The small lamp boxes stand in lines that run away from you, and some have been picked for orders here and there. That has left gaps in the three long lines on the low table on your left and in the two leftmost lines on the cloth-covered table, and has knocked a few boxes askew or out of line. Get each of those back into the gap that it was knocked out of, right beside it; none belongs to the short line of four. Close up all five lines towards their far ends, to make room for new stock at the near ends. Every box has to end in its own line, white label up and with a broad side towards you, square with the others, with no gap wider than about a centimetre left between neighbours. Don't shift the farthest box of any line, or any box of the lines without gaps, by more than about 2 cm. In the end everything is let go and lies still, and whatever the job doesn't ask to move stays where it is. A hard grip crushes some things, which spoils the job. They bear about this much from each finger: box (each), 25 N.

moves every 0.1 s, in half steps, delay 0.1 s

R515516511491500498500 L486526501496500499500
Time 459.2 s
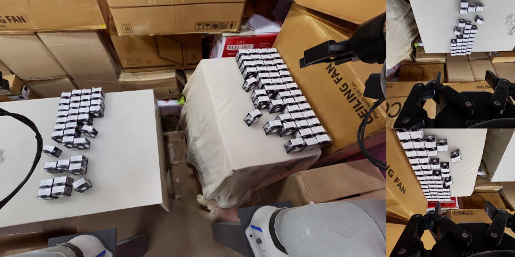C563 R578582339492587548401500485087e585537189 L401584313494588547401500486087e433538167

R528534524485498497500 L472550505491500498500
R549554544474498496500 L451584510485502499500
R560562554470498495500 L442596514484502500500
R564564555468496493500 L437606513481500498500
R560560554468496495500 L439604512481500498500
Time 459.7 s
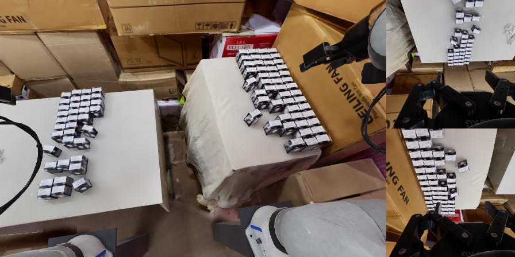C563 R588595346495595530401500484087e584524206 L391602314495593536401500487087e431529177

R546546538474498496500 L439602512481502498500
R534534531481498496500 L437600513483502498500
R515512513491498498500 L437600513483502498500
R507502503 L442600514483502498500
R500496498 L454578513485500497500
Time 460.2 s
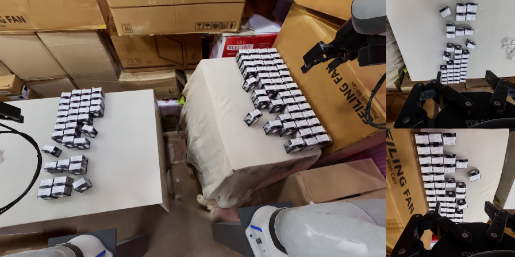C563 R597604354498599513402500482087e584514229 L376630316497598520401500488087e423515204

L466558512489500498500
L485522506
L496506501
L502496500
hold
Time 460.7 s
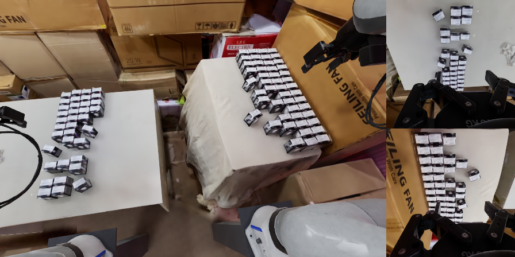C563 R597604354497599513402500482087e584515228 L370639318498599514401500488087e418513220

hold
hold
R481526496498496500485 L491524506500504498489
R464552494498492499485 L478548511498506499489
R441586495496488499463 L458582524496510501474
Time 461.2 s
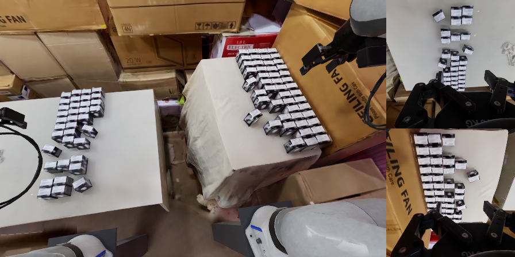C563 R595607353497599512402500479079e584514229 L369642317499599513401501489080e417513224

R435600495495486497473 L452596532494514501482
R429606494493484497460 L448602533494514501465
R427604497495486497460 L448600531496514501475
R429602496496486499460 L450600532496514499465
R429604496496484499464 L450602532496512499474
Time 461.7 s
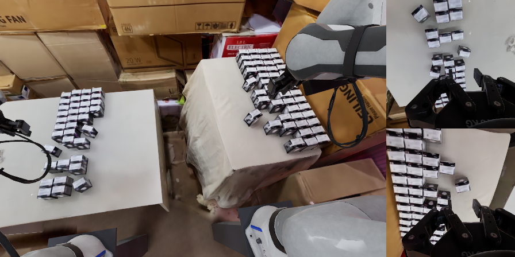C563 R577633351499600506406501466041e582513242 L357666323499600508400499502042e413520258

R434606497494484499473 L446602533496512499472
R433604502493486497483 L450600532496514501481
R447584502496488499492 L450600530496514499490
R458562504498492499500 L450602532496514499500
R484524502 L450602532496514499500
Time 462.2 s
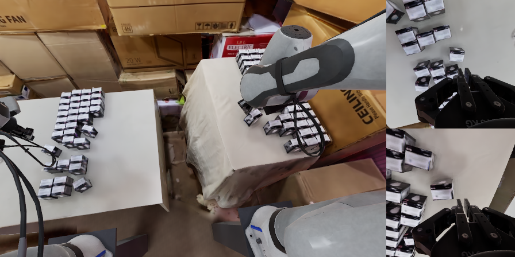C563 R561658350500600500411500454009e575514264 L345692330500600503401500514009e402539282

R495506503 L452600532496512499500
R500496502 L463578527496510501500
L472558521498508500500
L488526509
L497508503
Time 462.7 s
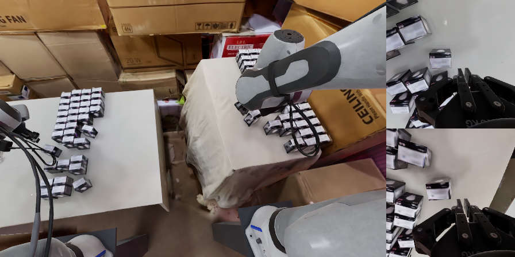C563 R560660350501600500412501453009e574514267 L335712336500600500403500524009e393558292

hold
hold
hold
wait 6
R509502487 L493506481500498500500
R518506473500502502500 L488510460
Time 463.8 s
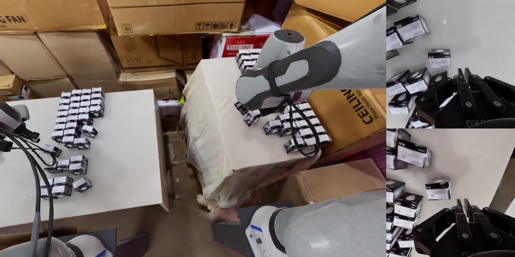C563 R560660350500600500412500453009e574515267 L335713336500600500403500524009e391559292

R515530478 L489536463
R504552493 L496556484
R497558505 L501562504
R497546507 L499554504
R509516512500502500500 L508522500500496500500
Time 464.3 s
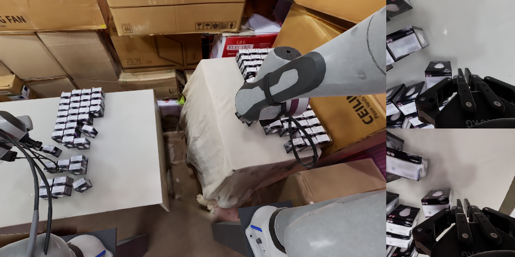C563 R562670346500600500411500454009e572516272 L334723330500600500403500523009e387565292

R523504517500506500500 L519504493500492500500
R528500524500514500500 L525498486500478500500
R526502525500522500500 L526498479500468500500
R522504524500524498500 L524498478500464500500
R526502523500524498500 L524498482500464500500
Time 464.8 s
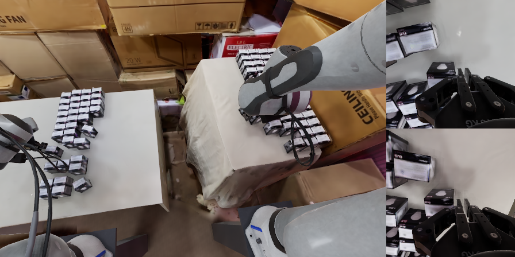C563 R567671350499600500406499465009e572517276 L338725327501600500400501504009e388565292

R529500520500522500500 L524498490500476502500
R531500517500518500500 L522498497500488502500
R530502513498510500500 L506486499
R531502511 L493470497
R527502508 L487436497
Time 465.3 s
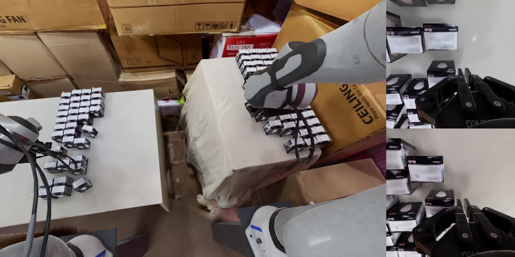C563 R575671354499600500402499480009e573518278 L342723326500600500401500489009e391562292

R520502506 L497414497
R502488501 L532418513498506499500
R492472502 L562440526498512499500
R492434500 L589482545499516502500
R496410499 L598504551499518502500
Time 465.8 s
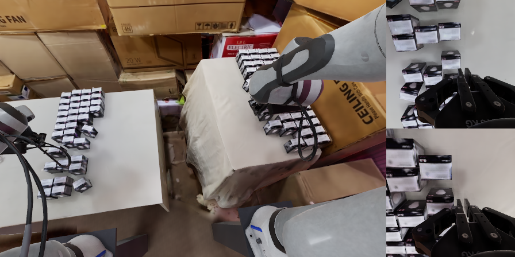C563 R576667355499600500402499480009e575518277 L350706330502600500400502495009e399549289

R489426531500492498500 L604514556499518502500
R479456567500484498500 L600512556500520502500
R468506606500478498500 L598510557500520502500
R467526619498476500500 L597512555500520500500
R467532619498476500500 L598512557498520500500
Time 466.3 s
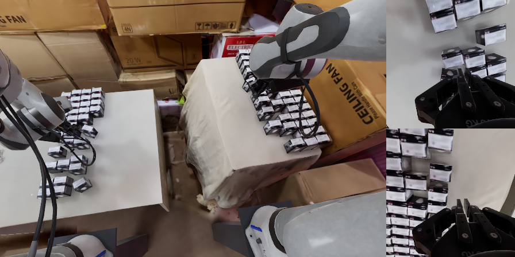C563 R572654367500600501405500469009e575516273 L374708343501600500401501512009e412549293

R466528617498476500500 L598512557498518500500
R473518593500482500500 L576508544498514500500
R482516572500486500500 L555508532500510500500
R492508535500492498500 L518504514
R499502513 L503504505
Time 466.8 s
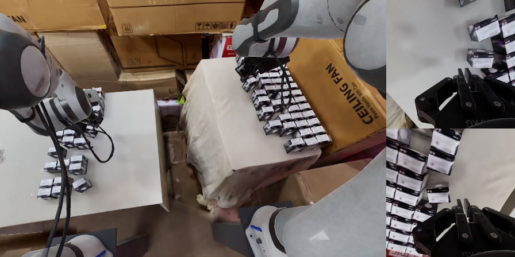C563 R564660392499600500412500452009e569528294 L397710356501600500404501527009e423552296

L498502499
hold
hold
hold
hold
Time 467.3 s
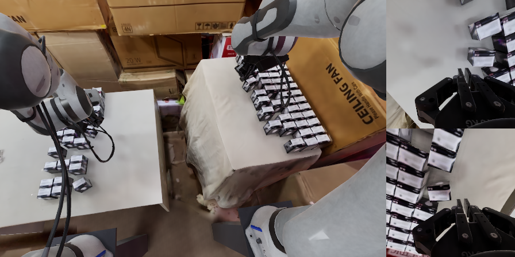C563 R564661394500600500413500451009e569529296 L398710356501600500404501528009e423553297

hold
R500508492500492500500 L496518491
R502516483500484500500 L494534483
R501538487500490500500 L495552487
R499552496 L500558498
R499552504 L501550506
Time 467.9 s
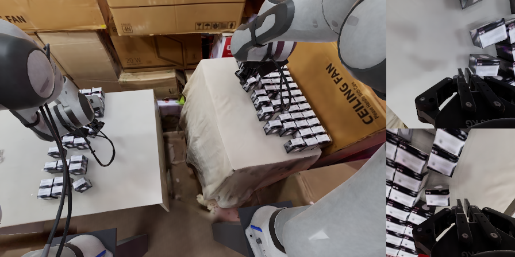C563 R565666391501600499416500445009e568529296 L397718353501600499404501528009e421557299

R497542505 L501540506
R507516511500502502500 L488518509502496501500
R516504515500504502500 L477504516500492500500
R515498521500520502500 L474498521500476500500
R505500521500532502500 L479500524500462498500
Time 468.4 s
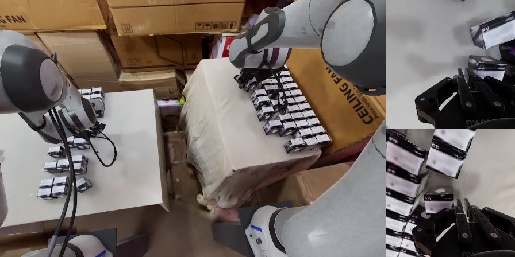C563 R567672393500600500414500449009e568533302 L394724355500600499402500522009e420564302

R499502523500534500500 L483502523500460500500
R501502522498536500500 L480504521500462500500
R509500519498530500500 L479500515500472500500
R510498516500522500500 L479502507500482500500
R499484506500512500500 L494488501500490500500
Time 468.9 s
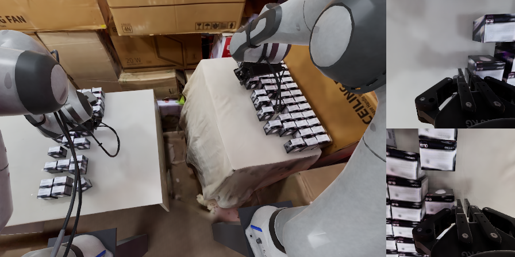C563 R568672399500600500403500476010e567535303 L388724360500600500400500491009e421566303

R490470500 L509476504
R487432497 L513440501
R497408495 L507416496
R516420457 L509416467500494500500
R531452423 L513434441498488500500
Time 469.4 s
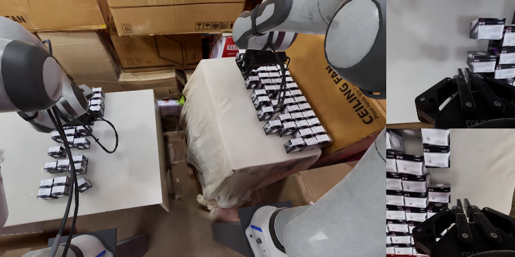C563 R567658398500600500402500480010e568530297 L389712360501600500401501488009e423558299

R546494392 L517474406499480502500
R549506388 L522496394500474502500
R554514382 L521510382502474501500
R553512385 L522508386502474500500
R551512387 L519502391501474498500
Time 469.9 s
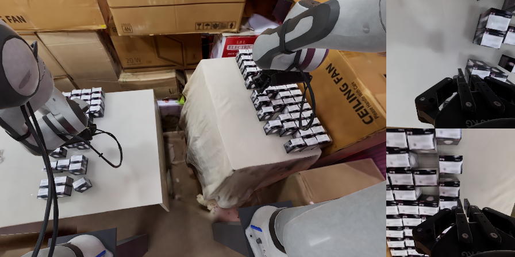C563 R580656371500600499402500480010e574519279 L394708335500600499405499467009e423546292

R551512387 L519502391502476500500
R542510410 L521504388502476501500
R531504431 L521504390502476501500
R513502470 L515502416502480500500
R504500491 L508504440502486500500
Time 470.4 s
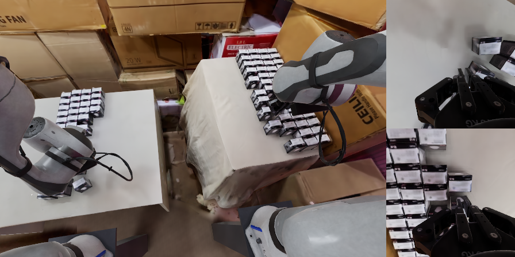C563 R590659348500600500402500480010e580514264 L399709307500600499415499447009e408543287

L507504476502494500500
L507500494
L503498503
hold
hold
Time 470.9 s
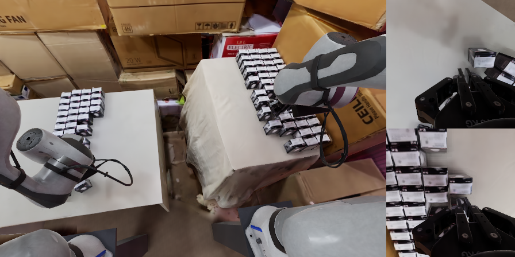C563 R590659348500600500402500480010e581513261 L400710301500600500418500443009e396546285

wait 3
R508500465 L512504481
R516500428 L525510459500498500500
R522496404 L522540462
R523492406 L510564481
R512524448 L502568501
R504554483 L500556502
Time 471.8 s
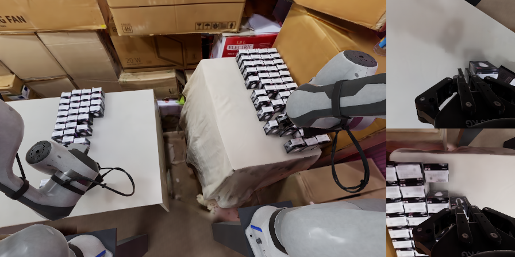C563 R594659330500600500402500480010e583512250 L404718295500600500418500442009e388555287

R498570509 L490524494500502500500
R499566506 L480508484500506500500e498500500
R495530522 L480500476500522500500e503490497
R491510539 L487500472500534500500
R488498552 L490500474500538500500
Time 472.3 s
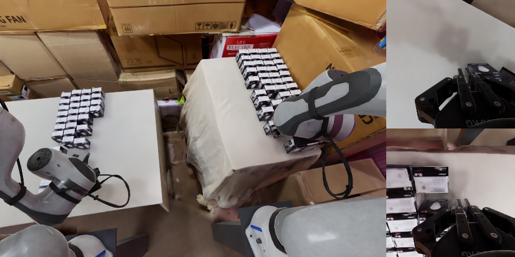C563 R594672332500600500402500480010e581514266 L401723291500600500413500451009e384562289

R488502546 L486500477500540500500
R488504546 L484500475500540500500
R487502548 L482500477500538500500
R487502548 L482500484500526500500e504496501
R489504548 L480500492500514500500e506492501
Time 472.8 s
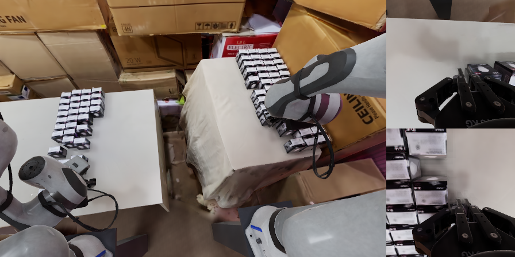C563 R591672345500600500402500480010e578517275 L398723286500600500401500484009e384561288

R489502548500502500500 L496486499500506500500
R489502548500506500500 L508472500
R489502548500508500500 L512438499
R491502547500508500500 L506412499
R492502537 L466422502
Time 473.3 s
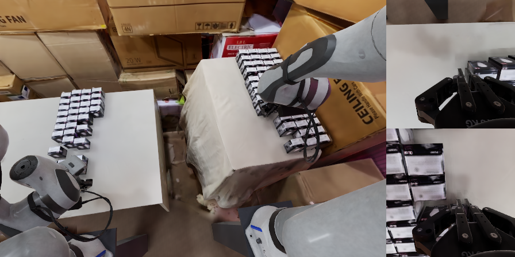C563 R588672356500600500401500483010e576520282 L397717285500600501401500488009e387554286

R495500524 L431450502
R499486502 L393500507
R503470493 L383522507
R502436489 L379530510
R502412491 L383528511
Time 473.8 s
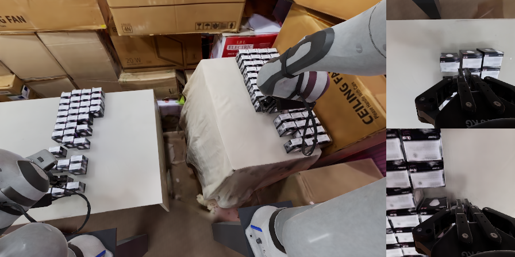C563 R587671360500600500401500485010e575520283 L379707287500600500401500488009e387539273

R516414472 L410520509
R531432449500498500500 L432518506
R552476418500496500500 L469512501
R561504403500494500500 L490506500
R566522396500494498500
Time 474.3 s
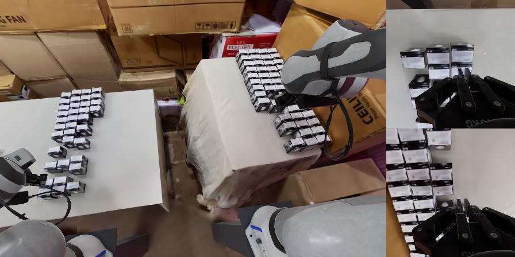C563 R593653351499600500401499484010e582513261 L358711289500600500401500488009e379544270

R563518403502494500500
R547510423
R538508442
R515504476
R503500493
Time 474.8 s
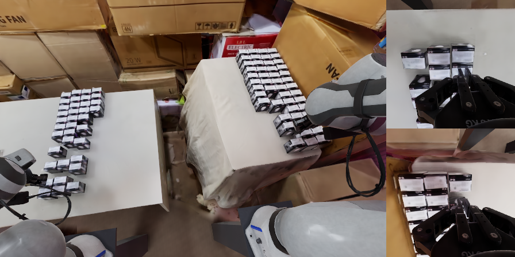C563 R608657329499600499402499481010e586513246 L358712289500600500401500488009e378544270

hold
hold
hold
R508498463502498500500 L503500462
R515498426 L507500426
R522496400 L509500399
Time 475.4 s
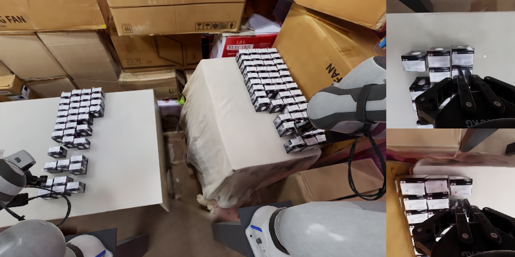C563 R609657324500600499402500480010e586513243 L358712284500600499401500488009e377544269

R519496407 L508498405
R512524448 L505526452
R505550485 L504554489
R499564506 L500574510
R502560508 L499568506
